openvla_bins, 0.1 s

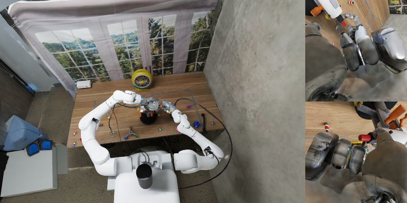R 54 60 1411, -54 38 75, -19 82 -55, 16, tips -34 -153 236, -33 -177 236, -11 -149 138, 8 -150 135, 27 -154 126. L -3 54 1271, -8 12 99, 98 -19 10, 52, tips -58 137 235, -58 200 235, -27 152 133, -6 155 129, 17 164 122. Camera 1406, -1 -55 -84

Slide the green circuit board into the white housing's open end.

128 128 128 128 128 128 0 128 128 128 128 128 128 128 128 128 128 128 128 128 128 128 128 128 128 128 128 128 146 128 128 128 128 128 128 128 128 128 128 128 128 128 128 128
